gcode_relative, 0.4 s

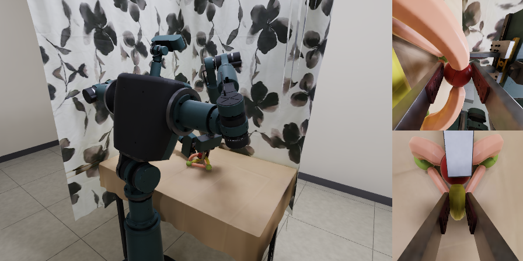R 357 -4 72, 7 29 -96, 98 -22 1, 16. L 367 38 68, -16 -96 -23, -3 -23 97, 33. Camera -573 -728 656, 72 61 -34, 65 -76 0

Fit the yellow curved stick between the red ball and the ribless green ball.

T1 G91 G1 X-1.3 Y2.1 Z0.5 A-0.1 B0.4 C-0.1 S30.1
T2 G91 G1 X-1.7 Y-1.8 Z1.0 A-0.4 B0.1 C-0.3 S46.7
